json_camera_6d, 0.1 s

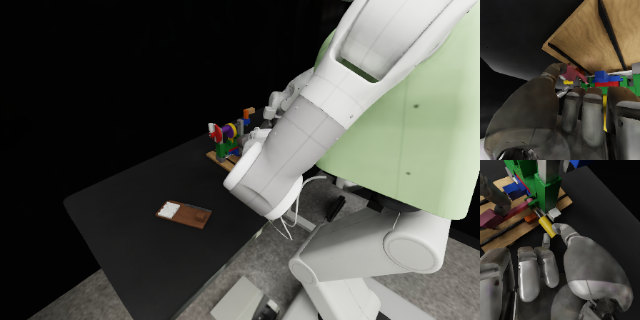R 69 -79 1014, -88 44 20, -44 -90 4, 15, tips -42 -84 194, -41 -106 195, -24 -79 96, -4 -83 91, 16 -88 80. L 57 -25 924, 5 54 84, -68 -59 43, 25, tips -43 78 196, -44 112 197, -25 76 99, -5 79 94, 14 82 85. Camera 564, 0 -82 -57
{"right": {"position": [0.069, -0.079, 1.014], "rotation": [-0.198, 0.049, -0.979, -0.436, -0.899, 0.043], "gripper": 0.015, "thumb": [-0.042, -0.084, 0.194], "index": [-0.041, -0.106, 0.195], "middle": [-0.024, -0.079, 0.096], "ring": [-0.004, -0.083, 0.091], "little": [0.016, -0.088, 0.080]}, "left": {"position": [0.057, -0.025, 0.924], "rotation": [-0.728, 0.594, -0.341, -0.683, -0.593, 0.426], "gripper": 0.025, "thumb": [-0.043, 0.078, 0.196], "index": [-0.044, 0.112, 0.197], "middle": [-0.025, 0.076, 0.099], "ring": [-0.005, 0.079, 0.094], "little": [0.014, 0.082, 0.085]}}

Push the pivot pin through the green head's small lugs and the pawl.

{"right": {"position": [0.067, -0.081, 1.013], "rotation": [-0.196, 0.052, -0.979, -0.433, -0.900, 0.039], "gripper": 0.000, "thumb": [-0.042, -0.084, 0.194], "index": [-0.041, -0.106, 0.195], "middle": [-0.024, -0.079, 0.096], "ring": [-0.004, -0.083, 0.091], "little": [0.016, -0.088, 0.080]}, "left": {"position": [0.057, -0.025, 0.924], "rotation": [-0.728, 0.594, -0.342, -0.683, -0.593, 0.426], "gripper": 0.000, "thumb": [-0.043, 0.078, 0.196], "index": [-0.044, 0.112, 0.197], "middle": [-0.025, 0.076, 0.099], "ring": [-0.005, 0.079, 0.094], "little": [0.014, 0.082, 0.085]}}
